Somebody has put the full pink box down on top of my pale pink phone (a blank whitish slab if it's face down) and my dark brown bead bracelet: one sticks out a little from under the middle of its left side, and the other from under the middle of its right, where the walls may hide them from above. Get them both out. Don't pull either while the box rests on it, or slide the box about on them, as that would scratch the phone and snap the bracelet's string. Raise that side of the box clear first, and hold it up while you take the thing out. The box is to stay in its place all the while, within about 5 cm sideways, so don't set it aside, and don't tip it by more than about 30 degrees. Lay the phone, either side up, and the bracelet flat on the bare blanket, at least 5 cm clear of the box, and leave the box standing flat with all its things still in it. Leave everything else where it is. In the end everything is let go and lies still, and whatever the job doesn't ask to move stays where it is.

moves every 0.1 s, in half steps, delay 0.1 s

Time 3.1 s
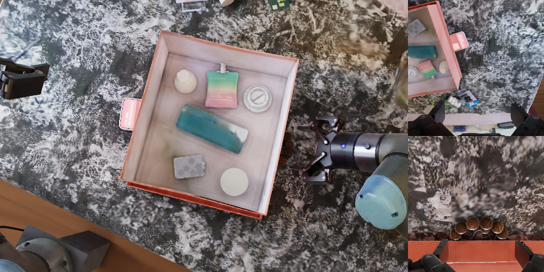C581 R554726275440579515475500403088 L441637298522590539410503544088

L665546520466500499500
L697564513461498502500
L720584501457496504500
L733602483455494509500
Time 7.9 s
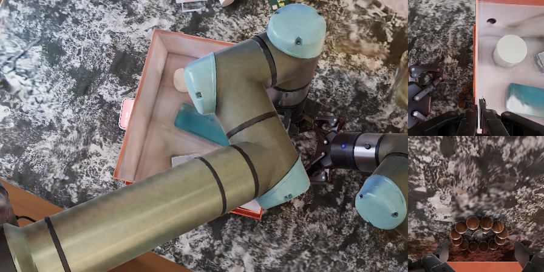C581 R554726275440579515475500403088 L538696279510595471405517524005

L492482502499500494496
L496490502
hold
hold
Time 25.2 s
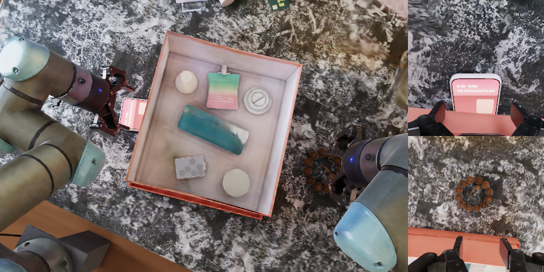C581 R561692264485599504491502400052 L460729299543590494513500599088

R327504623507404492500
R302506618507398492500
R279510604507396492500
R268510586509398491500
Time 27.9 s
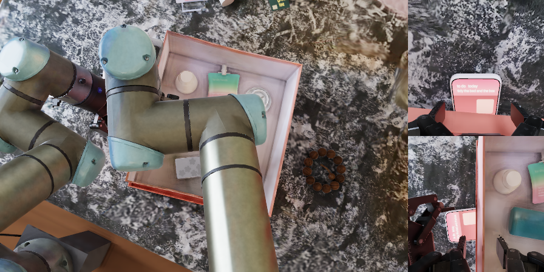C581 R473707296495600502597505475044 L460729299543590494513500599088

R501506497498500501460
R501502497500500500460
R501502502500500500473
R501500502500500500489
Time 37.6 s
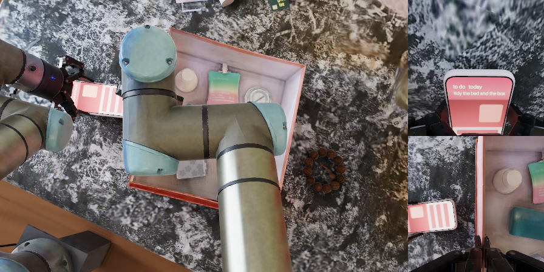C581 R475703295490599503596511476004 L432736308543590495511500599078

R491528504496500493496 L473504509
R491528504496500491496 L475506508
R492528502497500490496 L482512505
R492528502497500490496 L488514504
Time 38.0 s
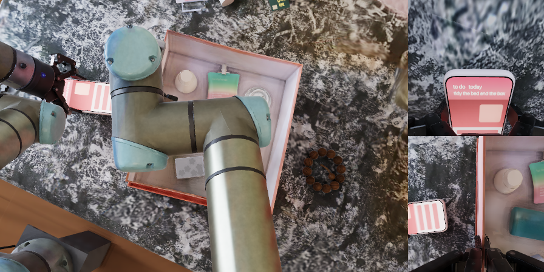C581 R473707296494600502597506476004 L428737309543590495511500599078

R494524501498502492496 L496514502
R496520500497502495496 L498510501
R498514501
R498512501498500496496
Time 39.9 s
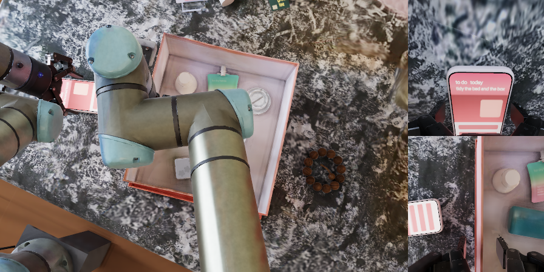C581 R471708296500600500597500475057 L427734309543590495511500599087

R517422498501500502531 L501422502
R535414494501500502518 L501412502
R555412488502500499505 L501412502
R563418486 L501418502
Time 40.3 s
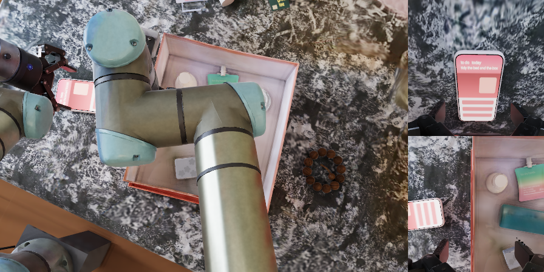C581 R475696295499600499597500475088 L427722309543590495511500599087

R544448489 L501450502
R521476496 L501476502
hold
hold
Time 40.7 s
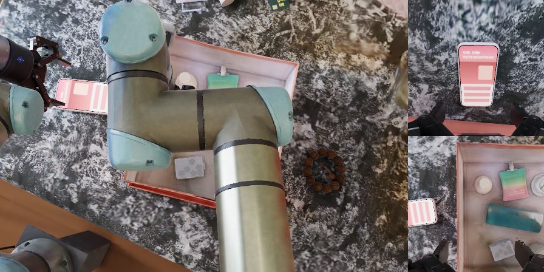C581 R482688294500600500597500475088 L427714309543590495511500599087

hold
hold
hold
hold
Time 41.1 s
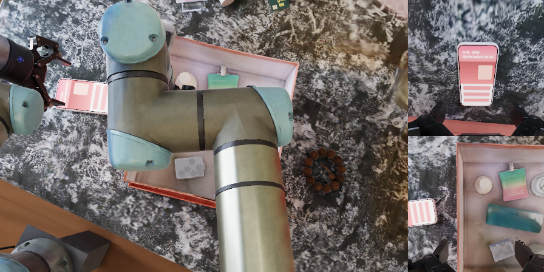C581 R482688294500600500597500475088 L427714310543590495511500599087

hold
hold
hold
hold
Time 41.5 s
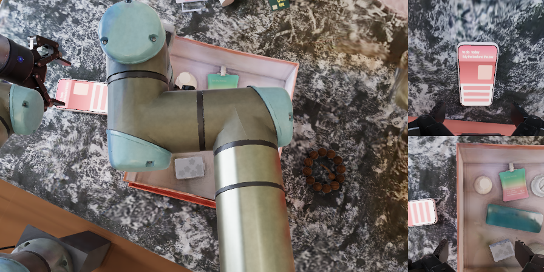C581 R482688294500600500597500475088 L427714310543590495511500599087

hold
hold
hold
hold
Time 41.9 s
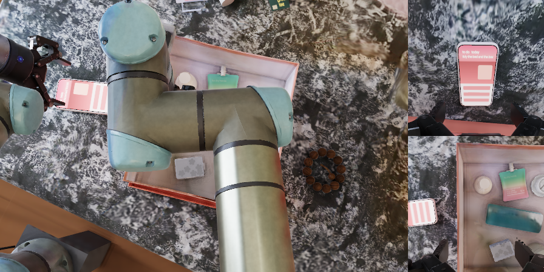C581 R482688294500600500597500475088 L427714310543590495511500599087

done
